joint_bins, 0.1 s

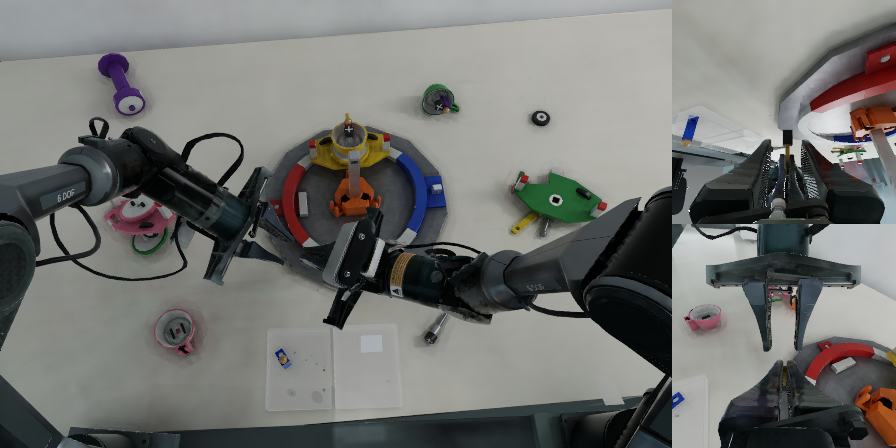R joints 46 113 -33 -22 -51 1, 251 47 79, 39 83 -40, 91 -39 8, 5. L joints -7 113 -58 -52 59 -43, 269 94 75, -19 -62 -76, 92 -39 9, 31. Camera 2 0 695, 43 2 -90, -4 -100 -4

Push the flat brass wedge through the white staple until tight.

128 128 128 128 128 128 0 128 128 128 128 128 128 82
